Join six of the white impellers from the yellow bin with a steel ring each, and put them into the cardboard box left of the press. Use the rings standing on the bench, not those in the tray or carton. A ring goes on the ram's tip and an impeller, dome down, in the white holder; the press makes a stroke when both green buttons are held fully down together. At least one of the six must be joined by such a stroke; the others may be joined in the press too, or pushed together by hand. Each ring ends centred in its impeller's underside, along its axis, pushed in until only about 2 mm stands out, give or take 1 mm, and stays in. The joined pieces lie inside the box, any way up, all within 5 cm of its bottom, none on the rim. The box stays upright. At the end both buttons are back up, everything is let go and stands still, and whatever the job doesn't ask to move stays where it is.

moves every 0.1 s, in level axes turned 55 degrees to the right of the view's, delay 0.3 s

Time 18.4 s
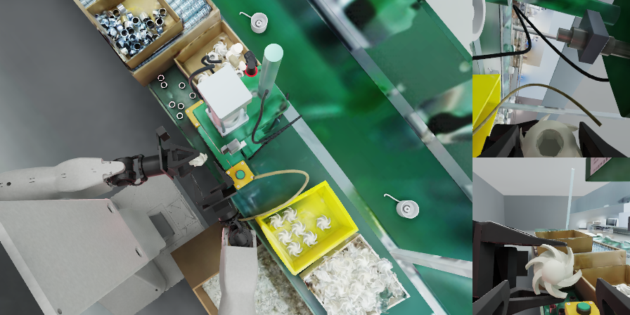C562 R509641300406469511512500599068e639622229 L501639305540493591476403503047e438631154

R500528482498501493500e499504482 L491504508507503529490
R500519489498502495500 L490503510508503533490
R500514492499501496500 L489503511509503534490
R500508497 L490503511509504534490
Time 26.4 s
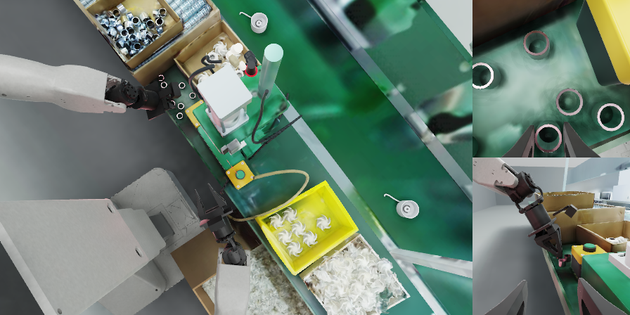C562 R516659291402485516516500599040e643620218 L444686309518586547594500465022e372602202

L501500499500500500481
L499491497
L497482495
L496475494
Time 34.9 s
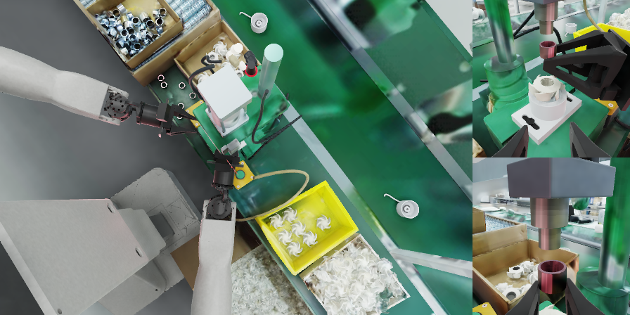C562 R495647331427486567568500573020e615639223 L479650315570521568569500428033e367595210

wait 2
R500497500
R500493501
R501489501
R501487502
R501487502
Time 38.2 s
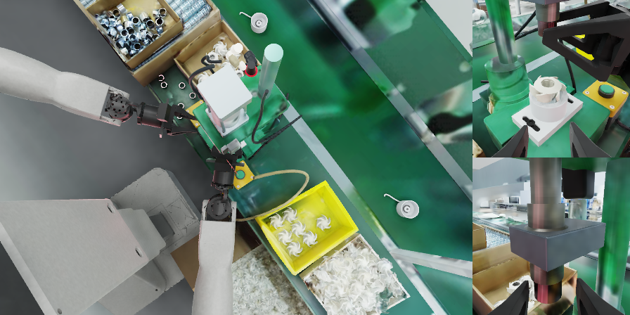C562 R495637332428483568569500573038e616638224 L480650315570521568570500428033e368595210

R529522472493498492461 L495502502495496503468
R534532471489497487461 L491504504491492506468
R536536479483496479475 L488506506487486510481
R535534484479495475500 L487507507484482512500
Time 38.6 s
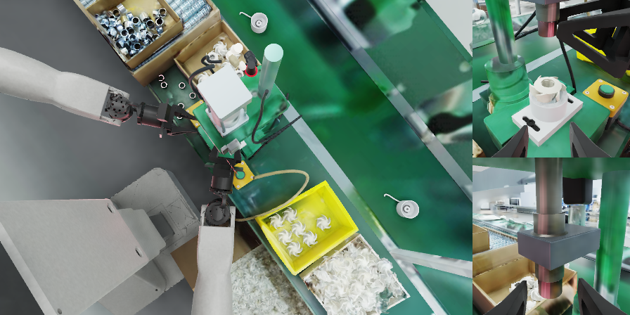C562 R499637328428484567568500573033e621636222 L479651315569522569571500429026e368595210

R534535487476494472500 L486511508480480512500
R534533490477495471500 L487511509479480511500
R527533495478495470500 L490512512480480508500
R519532500479495471500 L492514513481481506500
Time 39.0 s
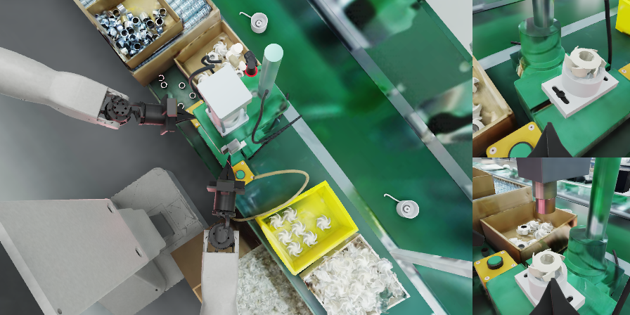C562 R511648320425519563564500577000e636626219 L471656318546547575585499448000e368596210

R510525503483495478500 L497514512485485503500
R506520505487496483500 L499514510489489502500e528535503
R505523503491499489500 L501514505494494501500e521524497
R503524499494500494500 L502514501497498500500
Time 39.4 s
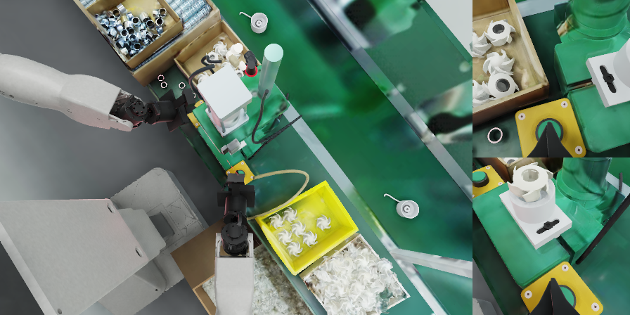C562 R521659319437562547559499581000e642619227 L466662322518571568597500474000e375607213

R502522495496500497500e503494509 L504514495
R503520494496499497500e506491510 L502511496
R506517498498499497500 L502511498
R509518505500501497500 L501515498e507508492
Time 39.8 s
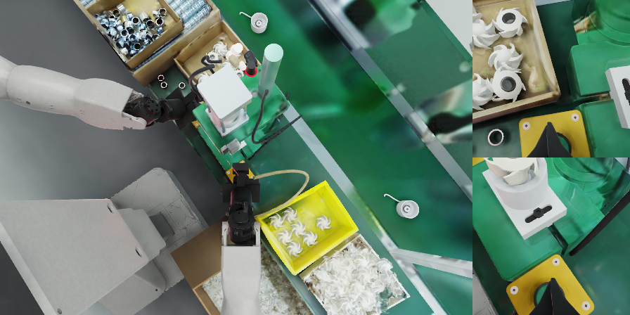C562 R521664321444572540557499582000e639620234 L465665326511576564599500483000e383616214

R506522497498501497500 L502515497e508508491
R505521493497500497500 L504514493
R504516493497500498500e503496503 L503508496
R504515493496500498500e503496504 L503506496
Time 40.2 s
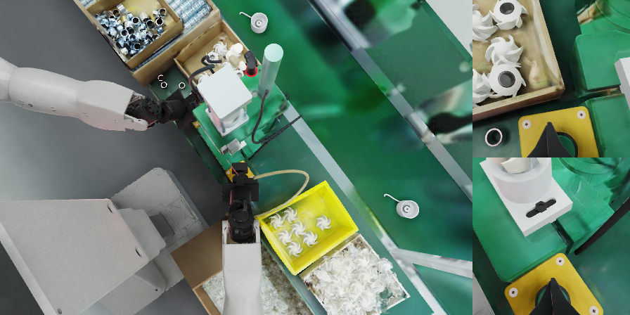C562 R522667321443572540557499582000e640618237 L464669326510576565599501483000e384617213

R506515492495500497500 L502505495
R507513494496500496500 L502505495
R506514493496500496500 L502505495
R506514493496500496500 L502505495
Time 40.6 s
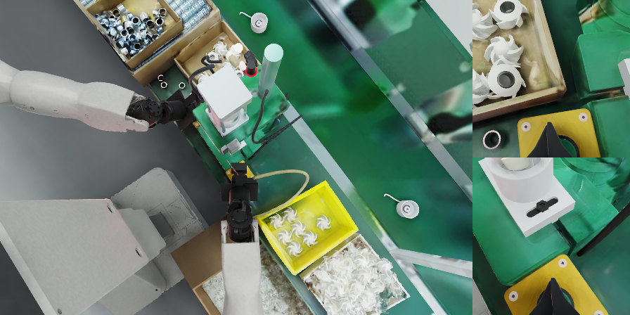C562 R520668321442571541557499582000e640618238 L464670326510575565599501484000e385618212

R506514494497500497500 L502505496
R506513494497500497500 L502504496
R506511495498500497500 L502503496
R505508496 L502503496
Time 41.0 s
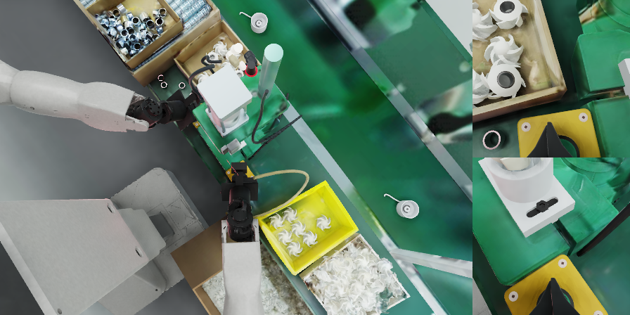C562 R521668322443571540557499582000e640618238 L464670326510575565599501483000e385618212

R505508496 L502503496
R505508496 L502503497
R505508496 L502502497
R505508496 L502502497
R505508496 L502502497
R505509496 L502502497
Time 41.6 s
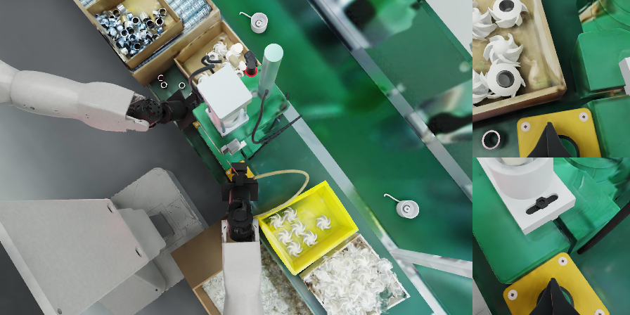C562 R521669321443572540557499582000e640618238 L464671326510575565599501483000e385618212

R505508496 L501501498
R505508496 L501502498
R505508496 L502501498
R505508496 L502501498
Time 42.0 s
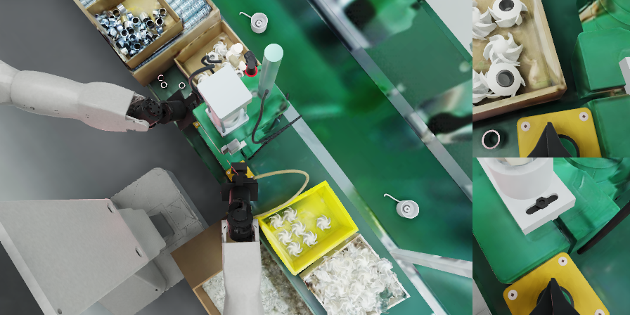C562 R521669321443572540557499582000e640618238 L464671326510576565599501483000e385618212

R505508495 L501501498
R505508496 L501501498
R505508496 L502501498
R505509495 L502501498
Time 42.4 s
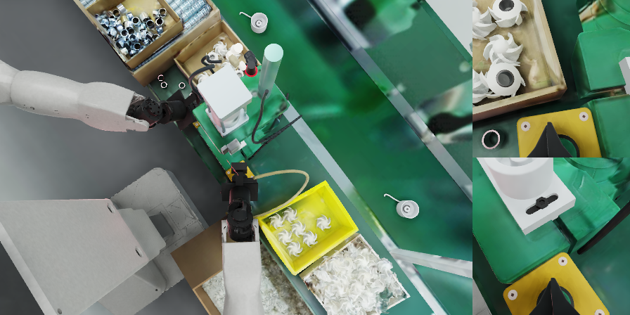C562 R521669321443572540557499582000e640618238 L464671326510576565599501483000e385618212

R507493497 L500488498
R508477499 L499475498
R518470496498503497540 L502467498505502498540
R522466494500506498540 L502461503512502497540
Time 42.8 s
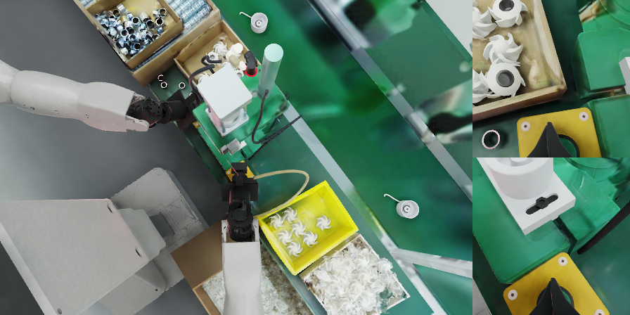C562 R521669321444572540557499582000e641617238 L464671326510576564599501484000e385618212

R538470488501512496540e530472484 L502464503520502496540e488487481
R551482477498515494525e536465477 L506468500526504494537e488486476
R564487483497518492512e536462475 L509473494530506492524
R570487494498519490500 L511475489530508491511
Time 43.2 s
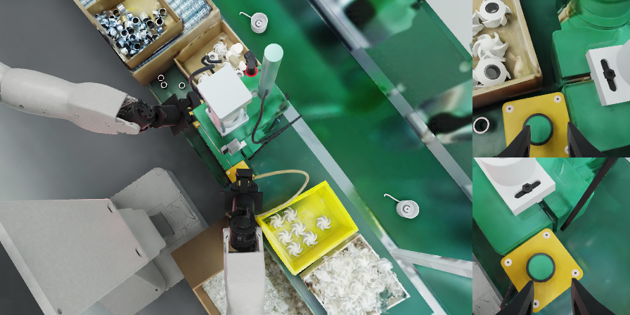C562 R531661319452578540563498578036e646612235 L468663321518573566598496478036e381614209

R562493518498518491500 L511472494531508491500
R553499536498518492500 L514468498533507490500
R546503550499518493500e498495523 L515470508531506490500
R543502554499518493500e496494531 L520471513529506490500
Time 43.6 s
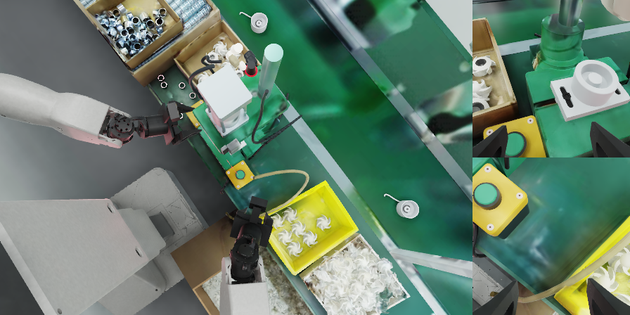C562 R556658314474586544579493560054e657601228 L475654316534540585594494465066e378609200

R545500560499518492500e493496535 L517475518523504492500e525528500
R552496570501520490500e489500537 L513476520519503494500e523526503
R540497561502516493500 L507480517514501496500
R521501543502511497500 L503481516512500497500
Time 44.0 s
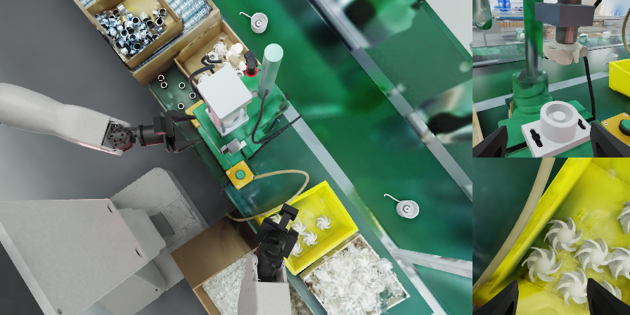C562 R574664325494591541589487543054e657599232 L484647315547503588588496453066e381613196

R503511522501505500500e494498519 L500482513510500498500
R493518510e498494517 L499484512508500499500
R492510510503501502500 L497485510506499500500
R498496517505502501500 L496485509506499500500
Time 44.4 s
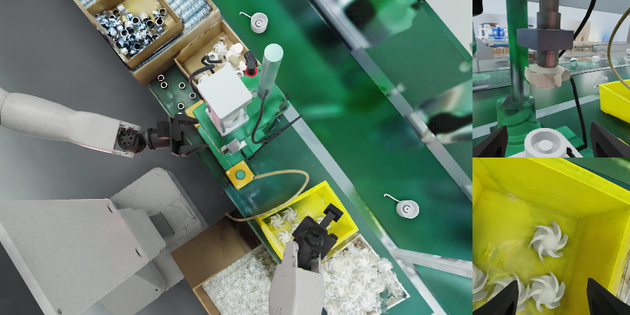C562 R591666344512591540594476525054e654600241 L488644318550488586586497450066e388620196

R496495514505501501500e501492511 L496486509505499500500
R495499510503500501500e502489512 L495486509505498500500
R495493510503500502500 L496486509505498500500
R497486515505501502500 L498490505504499500500
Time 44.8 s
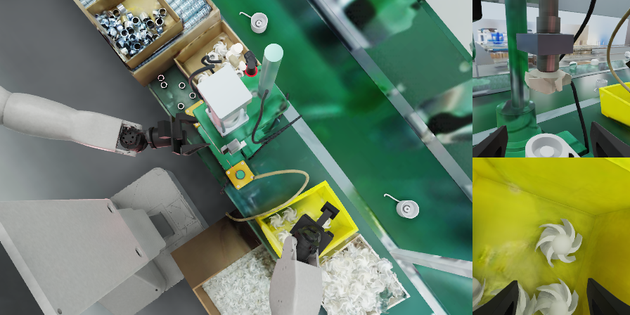C562 R590674344513591539594476525054e653599245 L489644319550486585586498449066e388620197

R496488511504501502500 L497494504
R495493506503501502500 L497496503
R494493506503501502500 L499498501
R494493506503500501500
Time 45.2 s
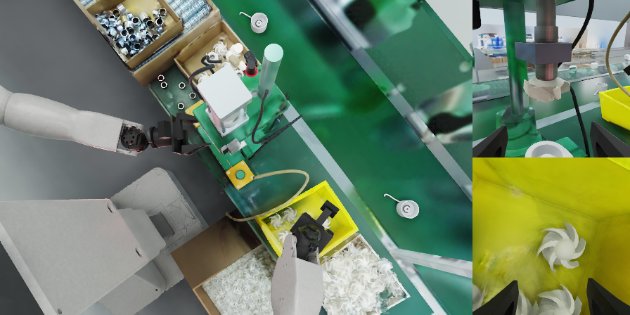C562 R590675345512591539594477526054e654597247 L489642319551484585586500449066e389621198

R496495504
R497496503
R498497503
R499498502
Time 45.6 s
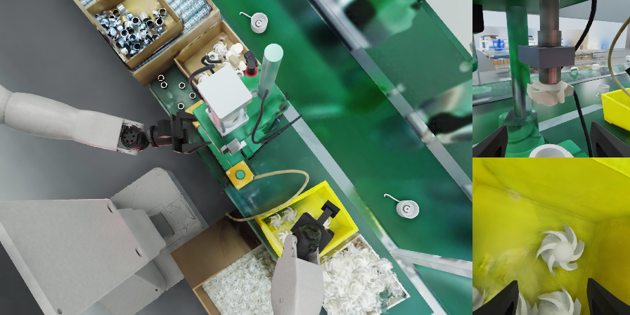C562 R590674346512591540594477525054e654596247 L489641320550483585586501449066e389621198

hold
hold
hold
hold
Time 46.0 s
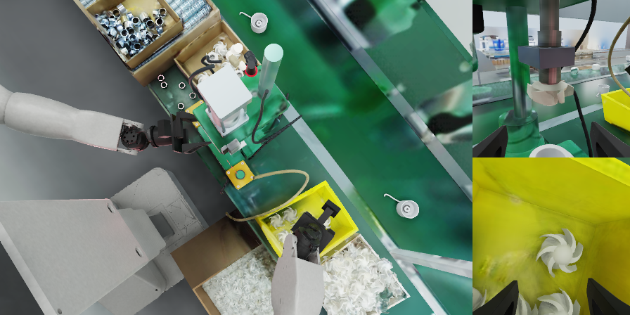C562 R589673346512591541594477525054e654596247 L489641320550483585586501449066e389621198

R502502503500506503507 L505498511
R504505505499511505507 L511496522
R505510508498517507505 L516493529
R506515508497520509500e494502509 L517492529
R504516507497517509500e495499511 L513494522
R506510510498514506500 L510497515
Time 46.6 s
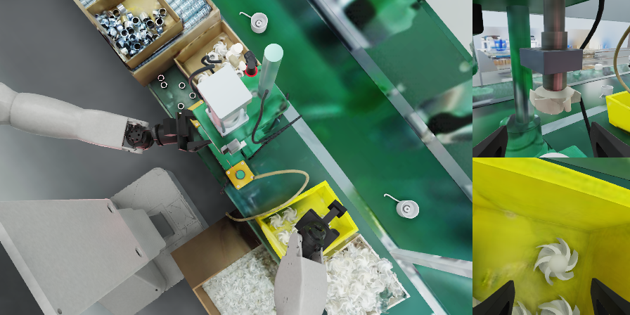C562 R590672350511591541597481514060e653597248 L490640325549483585587501450066e391623201

R506506514501509503500 L508499508
R501515505499504502500 L506502505
R498520497e497500505 L503502503499501499460
R500518496e499498505 L503502501499501499460
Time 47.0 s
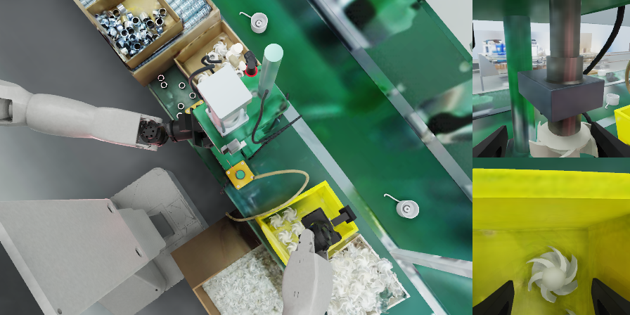C562 R592677353511593536599491492061e651598251 L494637334549481585587502451066e396628207

R502511498 L499502502499499500460
R503502505 L498502502499499500460
R502503502501501500460 L498502502499499500460
R500503500500500500460 L498502502499499500460
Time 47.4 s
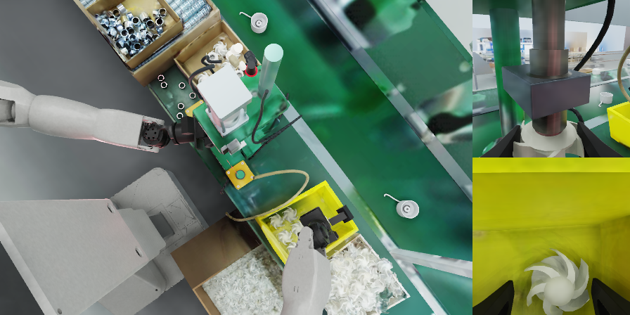C562 R592684351510594534599492491061e650599252 L496638333551482584586500448044e397629207

R500502499499500500460 L498502501
R500502498499500500460 L498502501
R501503498499500500460 L499501501
R501503498499500500460 L499501501
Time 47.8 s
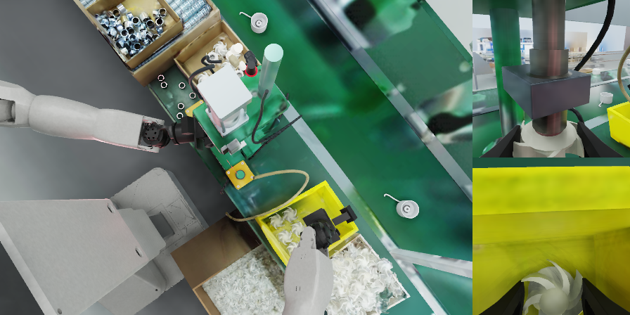C562 R592684353510593535599493490044e649599253 L496638333551482584586500448044e397629207

R501502499 L499511501
L499521500
Re502494504 L493523493
Re503492505 L488517485
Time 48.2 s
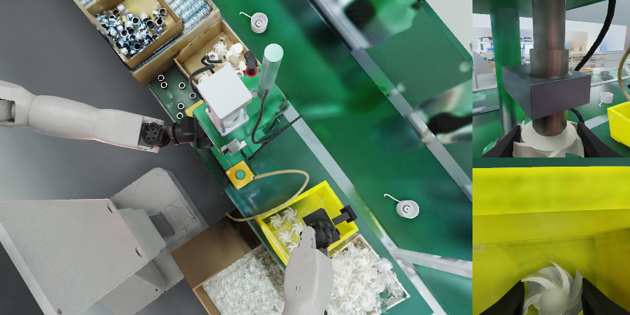C562 R592684353510593535599493490044e649599253 L496638333551482584586500449044e397629207

R500488497 L483505468499502501490e481484474
R500473496 L477501459497501502490e473474467
R496465493502493501490 L469502463488498504490
R494464492503487502490 L466505472480497506490
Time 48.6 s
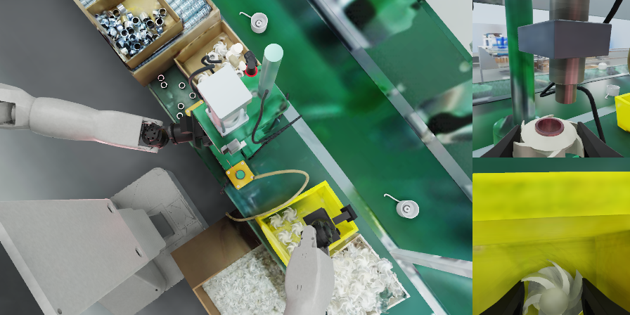C562 R592683353510593534599492490044e650597254 L492645332548484586587499451044e396628204

R491469486504479502490 L463499481477495507490
R495483490503485501490e515476495 L475493490486497505490
R494487485502482501490e516475493 L477495488484498505490
R496488494502488501490 L487499490488499503490
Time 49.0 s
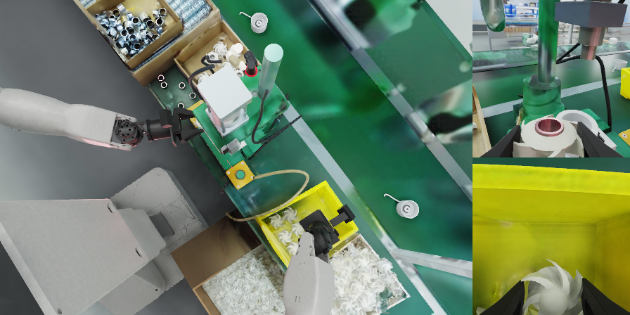C562 R589673350503593537600496503044e655592251 L478649321542506591591494459044e384616195

R491478490504481503490 L479499489482497505490
R488478482505473504490 L465500494475494507490e478467506
R487477474504468503490 L461500509472493509490e485480516
R491477477504470503490 L467503520474494508490
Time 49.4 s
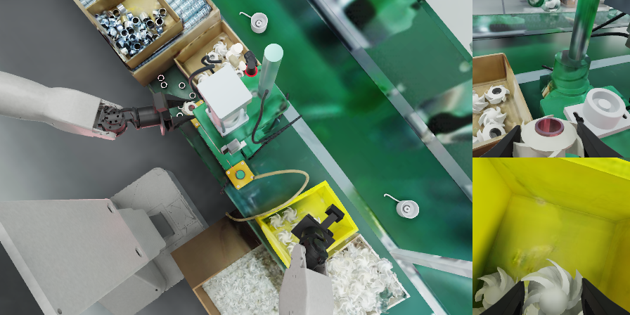C562 R585668345491592538596498527044e660584248 L466649319534530589594492467044e374604196

R496483490503483502490 L486501518484496503490
R497486494503489501490 L485500526485495503490
R491489491503487502490 L480508531479494505490
R491490490502488502490e504486499 L481507535479494505490e519529542
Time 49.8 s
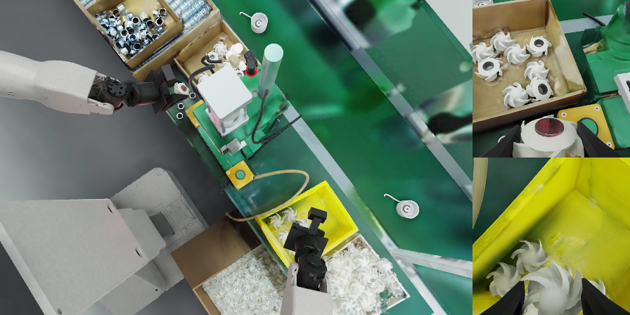C562 R580661336471589535578501562044e665576242 L450651323518565574598494481044e369598202

R497491494502492501490e504487500 L483504535482494505490e517522546
R498490501502494501490 L489502529485496503490e510511543
R497489503503496501490 L492501523488497502490e505502538
R498495500 L493497519493498502490e499493531
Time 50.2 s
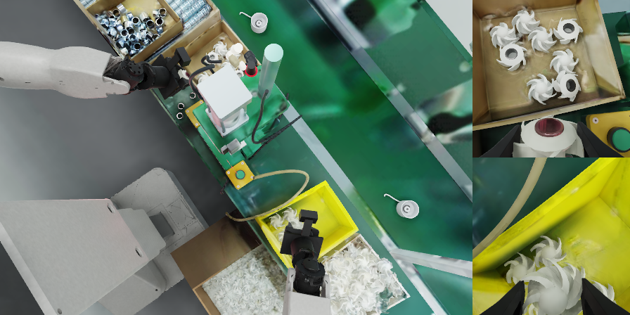C562 R578659331464588530568502574044e667573241 L442654330508580559599497490044e373604211

R498497499 L495495515496499501490e494488524
R499498499 L499494509
R498498499 L498495505
L502499501
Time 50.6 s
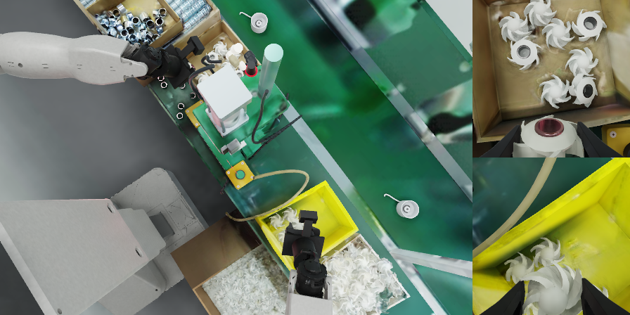C562 R577657332463587531564501576044e667571241 L440656335503588547600499495044e375605221

L504500500
L505500500
L504500500
L503499500
